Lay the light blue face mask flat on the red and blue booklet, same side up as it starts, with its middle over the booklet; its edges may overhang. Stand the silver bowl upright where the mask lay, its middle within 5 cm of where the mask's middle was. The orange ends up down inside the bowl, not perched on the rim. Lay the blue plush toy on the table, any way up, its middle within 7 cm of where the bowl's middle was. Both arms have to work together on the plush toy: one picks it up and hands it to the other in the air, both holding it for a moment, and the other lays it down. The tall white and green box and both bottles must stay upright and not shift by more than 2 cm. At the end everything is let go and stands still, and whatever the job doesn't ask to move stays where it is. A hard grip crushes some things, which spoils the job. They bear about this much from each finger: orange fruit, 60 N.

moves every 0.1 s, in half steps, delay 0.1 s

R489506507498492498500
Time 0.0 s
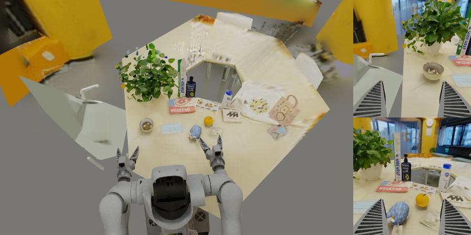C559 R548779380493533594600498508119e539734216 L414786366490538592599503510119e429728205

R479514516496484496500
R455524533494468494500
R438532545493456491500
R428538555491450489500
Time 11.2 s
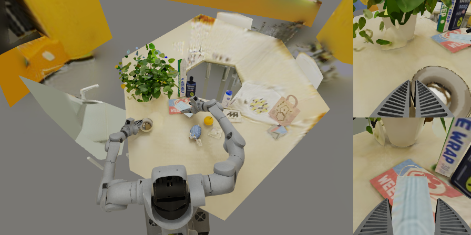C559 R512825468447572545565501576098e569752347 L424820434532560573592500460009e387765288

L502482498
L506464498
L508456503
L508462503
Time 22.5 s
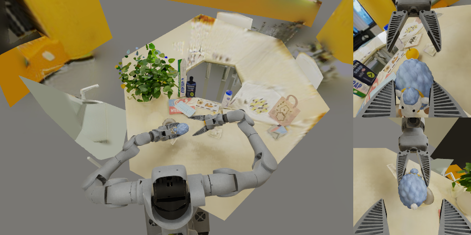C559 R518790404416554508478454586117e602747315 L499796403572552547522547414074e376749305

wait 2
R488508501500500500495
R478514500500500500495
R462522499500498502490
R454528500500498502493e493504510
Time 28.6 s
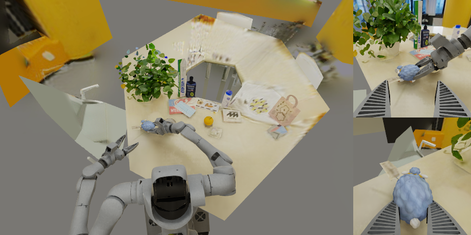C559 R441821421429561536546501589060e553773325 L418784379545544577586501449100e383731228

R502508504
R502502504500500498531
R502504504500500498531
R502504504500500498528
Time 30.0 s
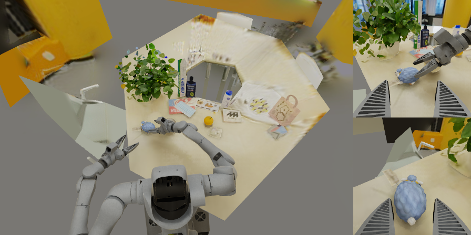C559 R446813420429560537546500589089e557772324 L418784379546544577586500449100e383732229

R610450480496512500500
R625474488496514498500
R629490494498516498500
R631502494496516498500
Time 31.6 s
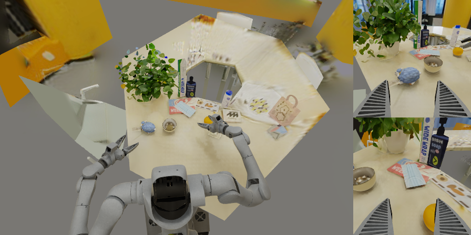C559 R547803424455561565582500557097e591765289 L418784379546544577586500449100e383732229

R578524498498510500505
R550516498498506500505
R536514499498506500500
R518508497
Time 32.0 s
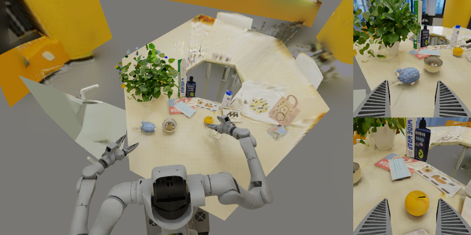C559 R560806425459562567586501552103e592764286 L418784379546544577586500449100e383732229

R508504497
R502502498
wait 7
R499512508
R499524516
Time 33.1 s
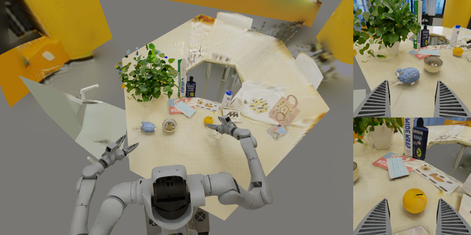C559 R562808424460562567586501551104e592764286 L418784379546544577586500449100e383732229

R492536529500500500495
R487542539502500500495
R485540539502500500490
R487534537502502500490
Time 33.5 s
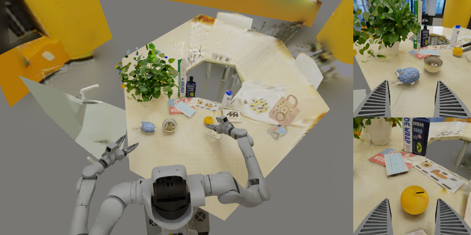C559 R560817429460563566586501551097e590766289 L418784379546544577586500449100e383732229

R490522529502502500492
R492512521
R495504514
R497500508
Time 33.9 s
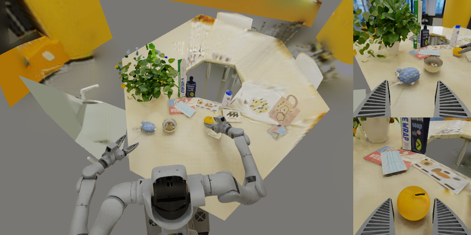C559 R558821433461563567587501550087e588767292 L418784379546544577586500449100e383732229

R500498504502498500495
R498498502500498500495
R498500500500500502490
R498500500500500502490
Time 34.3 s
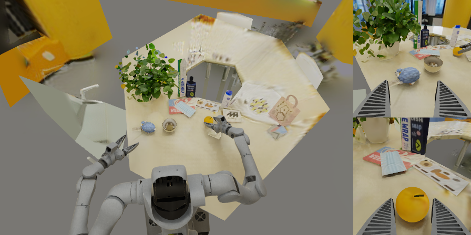C559 R558821434460562567586500550079e588768293 L418784379546544577586500449100e383732229

R498498500500500500490
R498498500500500500490
R498500500500500500490
R500500500500500500490
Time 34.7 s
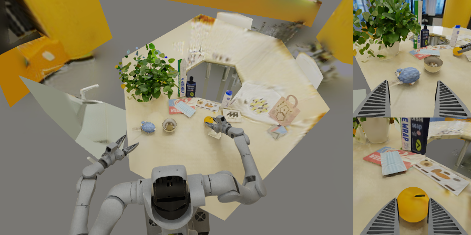C559 R558821434460562567586501550063e588768293 L418784379546544577586500449100e383732229

R500500500500500500490
R500500500500500500495
R500500500500500500495
R500500500500500500495
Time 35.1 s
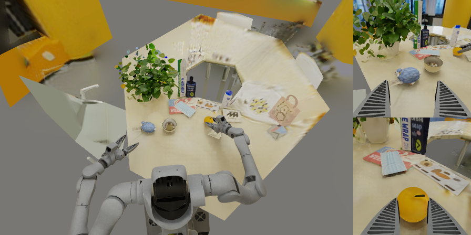C559 R558821434460562567586501550062e588768293 L418784379546544577586500449100e383732229

R500500500500500500505
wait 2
R496480500
R492460499
R466434497502496500500
R440422493502494500500
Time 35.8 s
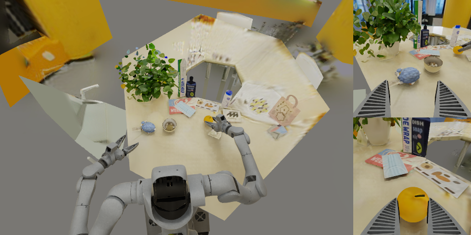C559 R556817433460563567586501551062e588767294 L418784379546544577586500449100e383732229

R403436489502488500500
R379460483502482502500
R363472478504480502500
R367470482504480502500
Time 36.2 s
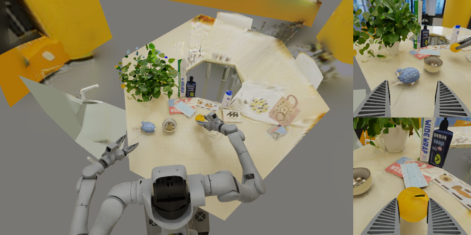C559 R536807430453562563581501559062e587768297 L418784379546544577586500449100e383732229

R369472482504480502500
R379470487504482502500
R398472490504486502500
R418474496504490500500
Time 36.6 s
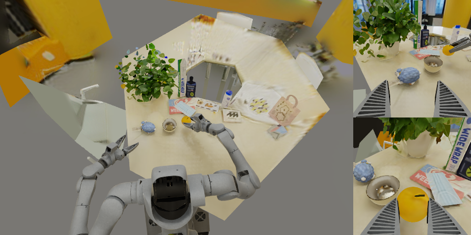C559 R510804425444561557572502569062e582770302 L418784379546544577586500449100e383732229

R446482498504494500500
R466484501504496500500
R486492503
R496494504
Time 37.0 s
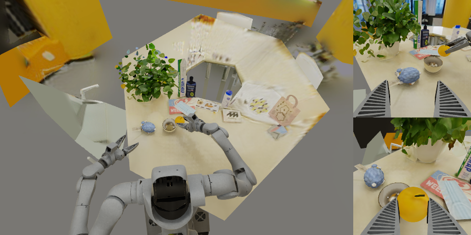C559 R500801423441560555569501573062e579771305 L418784379546544577586500449100e383732229

R502496504
R502496504
R502496504
R502498504
hold
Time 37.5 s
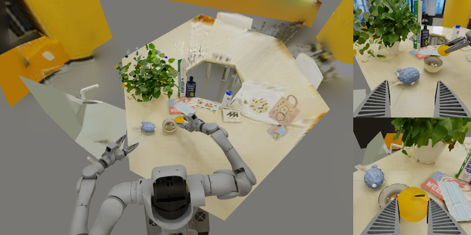C559 R500801424441559555569501573062e579771305 L418784379546544577586500449100e383732229

hold
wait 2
R482502499
R464504499498500500500
R436506499496500498500
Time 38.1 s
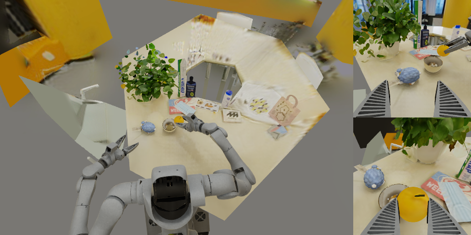C559 R497802424442560555569501572062e577772306 L418784379546544577586500449100e383732229

R419504504
R423504504498500498500
R439510505
R463522507e487500513
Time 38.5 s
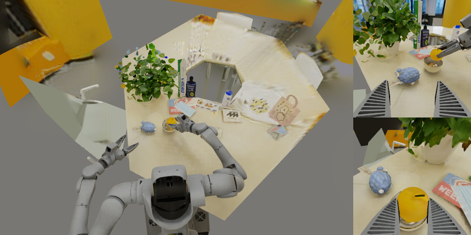C559 R483804423443562553569501573062e568774311 L418784379546544577586500449100e383732229

R479530506e504498502
R495536508
R498540504
R500538502
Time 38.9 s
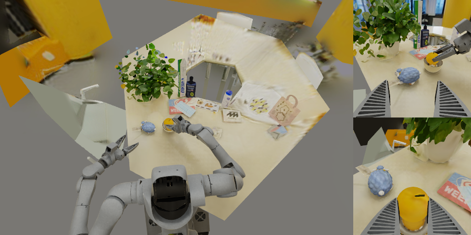C559 R479810425443562554569501572062e567775312 L418784379546544577586500449100e383732229

R500532498
R500518498
R500510496
R500506496498500500514
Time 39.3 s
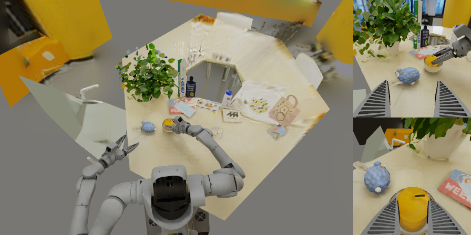C559 R479814425443562554569501572062e567775311 L418784379546544577586500449100e383732229

R500506496498500500508
R500506496
R500504496
R500504496
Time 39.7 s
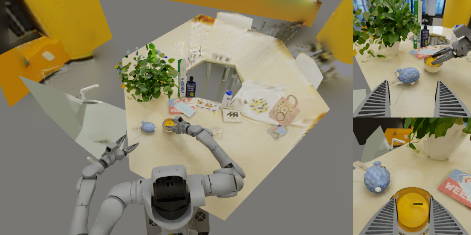C559 R479814425443562554569501572070e567775311 L418784379546544577586500449100e383732229

R500504496
hold
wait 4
R500484500
R500468500
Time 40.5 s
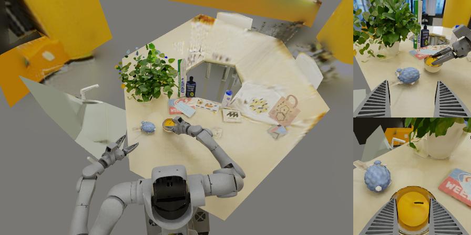C559 R479815424443563553569501572069e567775311 L418784379546544577586500449100e383732229

R512438497504500502500
R527422492506502502500
R558432470508504505513
R584446456510506507513e572488419
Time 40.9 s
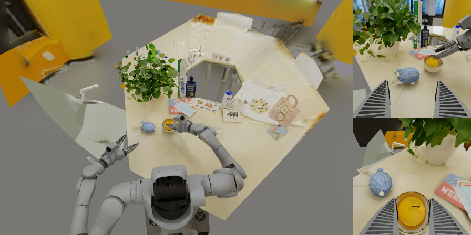C559 R484803423443560555570501571072e569774309 L418784379546544577586500449100e383732229

R584462446510504507515e578482402
R580470448510504507509
R558478452506502506510
R543486457504502504506
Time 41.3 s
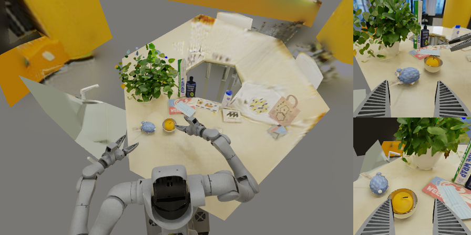C559 R501793416442553562573500568089e581772294 L418784379546544577586500449100e383732229

R528488472502502502505
R515492481
R507494492
R502496496
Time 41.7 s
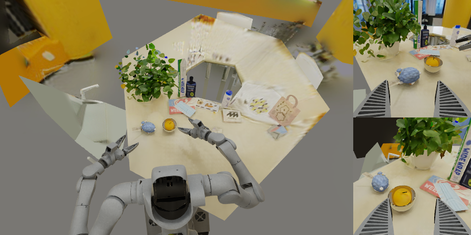C559 R506791411442552563574501567094e584770286 L418784379546544577586500449100e383732229

R498496500
R498496500
hold
R498496500
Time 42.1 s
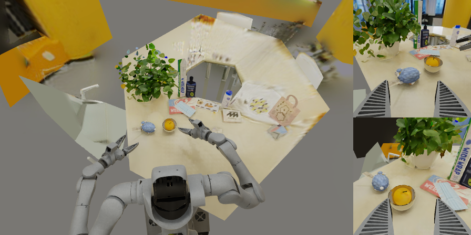C559 R506791411442552563574501567095e585770285 L418784379546544577586500449100e383732229

hold
hold
hold
hold
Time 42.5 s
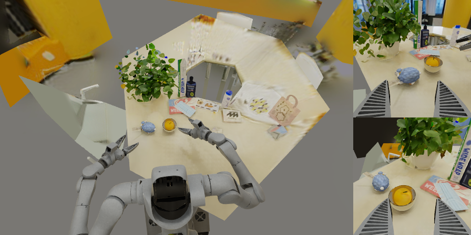C559 R506791410442552563574501568095e585770285 L418784379546544577586500449100e383732229

hold
hold
hold
hold
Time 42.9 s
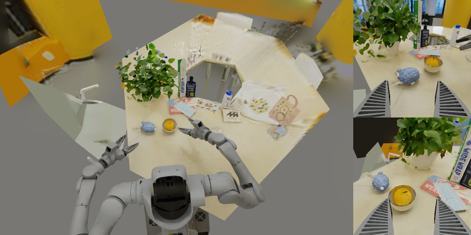C559 R506791410442552563574501568095e585770285 L418784379546544577586500449100e383732229

done
